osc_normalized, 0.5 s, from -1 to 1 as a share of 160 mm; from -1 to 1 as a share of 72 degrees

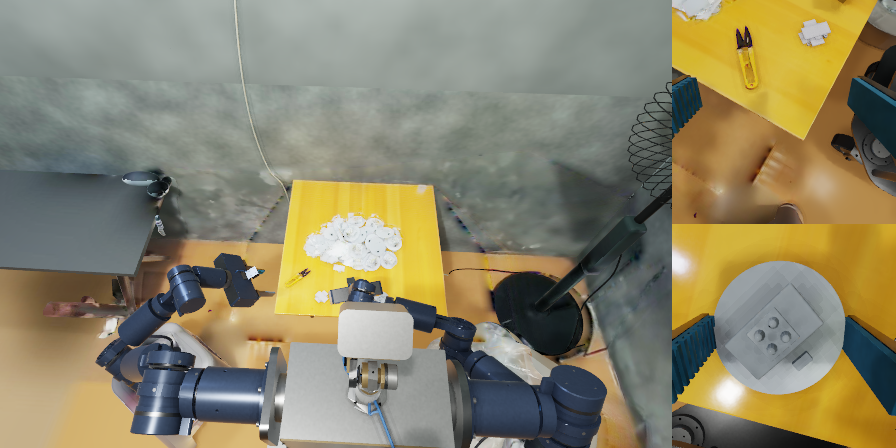R 411 26 33, 32 11 -94, 26 -97 -2, 66. L 385 297 166, 33 -56 -76, -87 -50 -1, 80. Camera -151 49 1312, 56 3 -83, 5 -100 0

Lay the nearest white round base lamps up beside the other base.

[0.021, -0.012, -0.076, 0.000, 0.000, 0.000, -0.30, 0.000, 0.000, 0.000, 0.000, 0.000, 0.000, -0.73]
